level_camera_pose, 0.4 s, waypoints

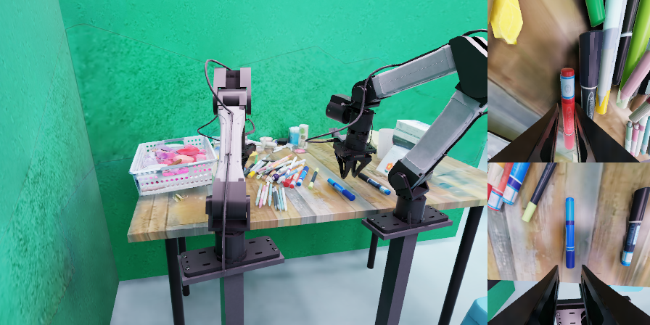R 304 346 845, -4 99 16, 97 0 25, 33. L -24 404 1011, 0 100 0, 90 0 -44, 25. Camera 421, 0 35 94, 100 1 0
R576586461496599516597500525033 L494601503500600500590500456025

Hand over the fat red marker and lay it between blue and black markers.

L494602502500600499590499456023
